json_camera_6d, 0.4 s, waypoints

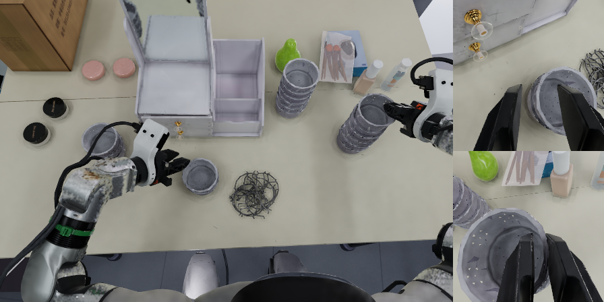R 330 -88 623, -23 -43 88, 96 5 28, 10. L -95 15 642, 58 -18 79, 78 41 -47, 29. Camera 694, 0 -37 -93
{"right": {"position": [0.330, -0.088, 0.623], "rotation": [0.161, -0.904, -0.397, 0.960, 0.050, 0.275], "gripper": 0.010}, "left": {"position": [-0.095, 0.015, 0.642], "rotation": [0.241, -0.892, -0.383, 0.779, 0.413, -0.472], "gripper": 0.029}}

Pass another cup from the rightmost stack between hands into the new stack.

{"right": {"position": [0.325, -0.103, 0.586], "rotation": [0.164, -0.900, -0.404, 0.956, 0.044, 0.290], "gripper": 0.000}, "left": {"position": [-0.056, -0.006, 0.607], "rotation": [0.199, -0.842, -0.501, 0.767, 0.452, -0.455], "gripper": 0.030}}
